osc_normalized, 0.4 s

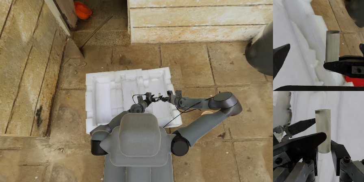R 407 -197 273, 35 58 -74, 25 -82 -52, 19. L 434 -186 280, 57 -70 -42, -31 -66 68, 99. Camera -15 10 1568, 36 1 -93, 1 -100 0

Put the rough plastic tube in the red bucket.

[-0.048, -0.160, -0.017, -0.045, 0.024, -0.028, 1.00, -0.075, 0.339, 0.064, 0.132, -0.008, 0.078, -1.00]
